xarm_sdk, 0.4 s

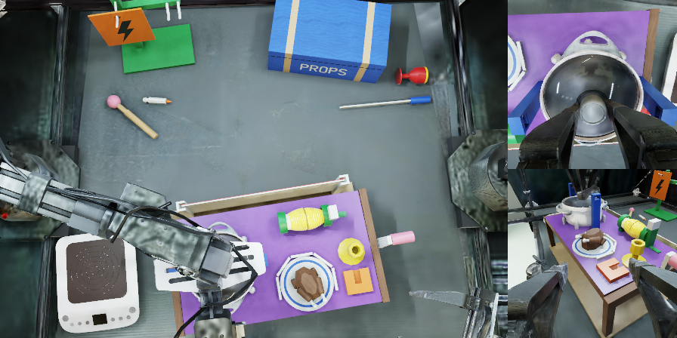R -241 -220 202, 34 94 -9, 94 -34 1, 63. L -163 74 196, -13 -2 -99, -14 99 0, 27. Camera -163 12 949, 21 1 -98, -2 -100 -1
right.set_servo_cartesian([-241.0, -219.5, 202.2, 176.3, -84.7, 73.8])
right.set_gripper_position(844)
left.set_servo_cartesian([-162.8, 74.5, 195.8, -179.9, -7.5, -172.2])
left.set_gripper_position(363)

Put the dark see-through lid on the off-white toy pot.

right.set_servo_cartesian([-236.8, -216.6, 201.7, 181.2, -81.2, 68.4])
right.set_gripper_position(593)
left.set_servo_cartesian([-162.6, 74.3, 194.7, -180.1, -7.5, -172.2])
left.set_gripper_position(535)
